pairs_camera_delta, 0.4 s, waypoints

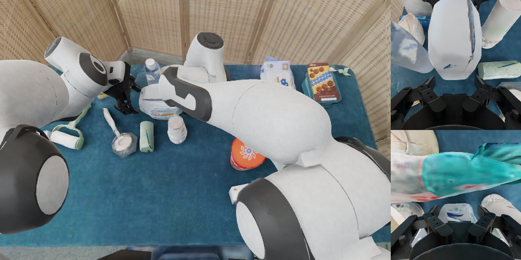R -42 -106 865, -24 36 90, 2 93 -37, 85. L -214 -108 861, 46 32 83, 1 93 -37, 85. Camera 830, 1 -37 -93

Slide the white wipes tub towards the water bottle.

R: position x=+12 y=+1 z=+0 rotation rx=+0.1 ry=+0.7 rz=-1.9 grip=+1 | L: position x=+1 y=+0 z=+1 rotation rx=+0.2 ry=-0.4 rz=+0.0
